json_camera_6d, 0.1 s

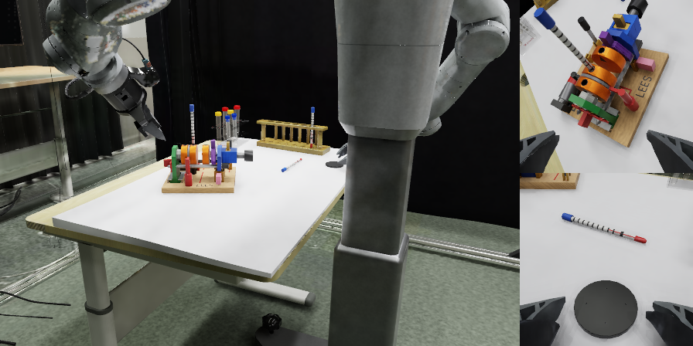R 238 -41 1263, -87 46 19, 3 -32 95, 65. L -232 -99 974, 35 51 79, 47 63 -62, 65. Camera 389, 0 -95 -32
{"right": {"position": [0.238, -0.041, 1.263], "rotation": [-0.495, -0.827, -0.265, 0.034, -0.323, 0.946], "gripper": 0.065}, "left": {"position": [-0.232, -0.099, 0.974], "rotation": [0.811, -0.584, 0.013, 0.466, 0.633, -0.618], "gripper": 0.065}}

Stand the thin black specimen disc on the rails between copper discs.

{"right": {"position": [0.235, -0.038, 1.264], "rotation": [-0.497, -0.827, -0.263, 0.035, -0.322, 0.946], "gripper": 0.066}, "left": {"position": [-0.232, -0.099, 0.974], "rotation": [0.811, -0.584, 0.012, 0.465, 0.633, -0.618], "gripper": 0.066}}
